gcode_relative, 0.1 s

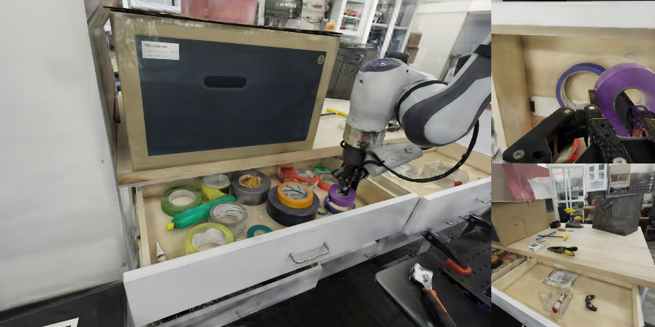R 397 177 -45, 8 -24 -97, 2 97 -23, 25. Camera 33 704 313, 78 -41 -48, -42 -90 9

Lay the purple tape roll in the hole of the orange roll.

G91 G1 X10.6 Y7.0 Z5.1 A0.2 B0.1 C-2.9 S0.2
